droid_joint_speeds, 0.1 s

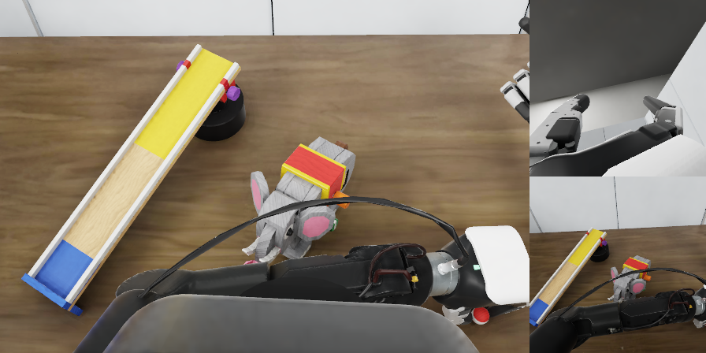R joints -25 -40 23 11 89 3 10, 524 -270 259, 20 60 78, 97 -3 -23, 69, tips -5 94 187, -5 182 181, -14 122 115, -33 124 111, -52 127 109. L joints -44 -7 -66 10 48 6 -33, 308 -223 12, -7 -5 -100, 19 -98 3, 20, tips 9 123 178, 7 162 175, 17 123 114, 36 124 110, 55 127 108. Camera -5 -6 864, 52 5 -85, 0 -100 -6

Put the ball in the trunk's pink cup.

[0.00, 0.00, 0.00, 0.00, 0.00, 0.00, 0.00, 0.28, 0.000, 0.000, 0.000, 0.000, 0.000, 0.000, 0.000, 0.000, 0.000, 0.000, 0.000, 0.000, 0.000, 0.000, 0.000, -0.02, 0.03, 0.03, -0.07, -0.01, 0.02, -0.04, 0.97, 0.000, 0.000, 0.000, 0.000, 0.000, 0.000, 0.000, 0.000, 0.000, 0.000, 0.000, 0.000, 0.000, 0.000, 0.000]
